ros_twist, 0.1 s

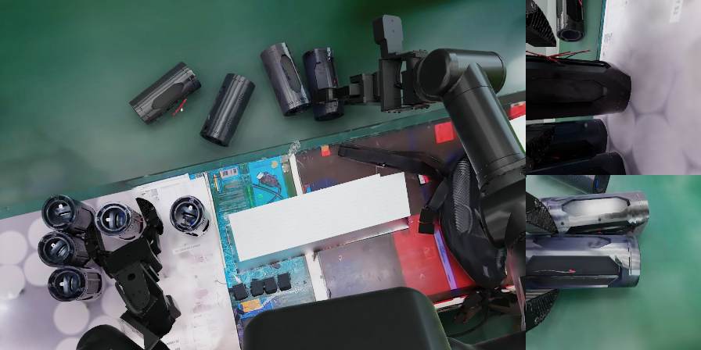R 484 -191 24, 26 49 -83, -8 -85 -52, 59. L 354 273 85, 82 19 -54, -23 97 0, 87. Camera 156 39 1206, 17 -5 -98, -26 -97 0

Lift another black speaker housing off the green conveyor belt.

right_twist: {linear: {x: 0.000, y: 0.000, z: 0.000}, angular: {x: 0.00, y: 0.00, z: 0.00}}
right_gripper: {position: 0.030}
left_twist: {linear: {x: 0.004, y: -0.003, z: 0.012}, angular: {x: -0.02, y: -0.02, z: 0.00}}
left_gripper: {position: 0.088}
